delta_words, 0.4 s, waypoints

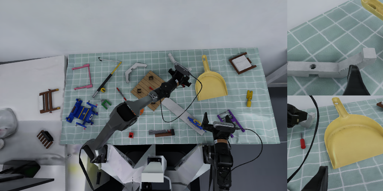R 306 909 169, 9 38 92, 99 8 -13, 100. L 182 973 444, 56 51 65, 76 1 -65, 38. Camera 1062, -6 95 30, 100 6 0

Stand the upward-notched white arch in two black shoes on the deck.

L right 7 up 4 near 3 tipaway 1 tipright 1 open 1
